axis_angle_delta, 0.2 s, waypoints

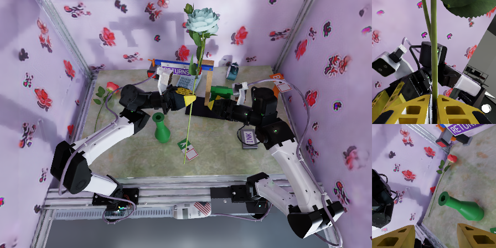R 238 -118 343, 51 82 -26, 39 -49 -78, 37. L 212 -39 432, -15 -95 26, -86 26 45, 4. Camera -188 -22 942, 51 1 -86, -2 -100 -2

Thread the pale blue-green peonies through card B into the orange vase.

right position: -6.0 1.2 4.1; rotation: 0.07 -0.86 0.51 28.0; gripper: 3.6
left position: 0.0 0.0 -0.1; rotation: -0.17 -0.75 0.64 0.4; gripper: 0.0
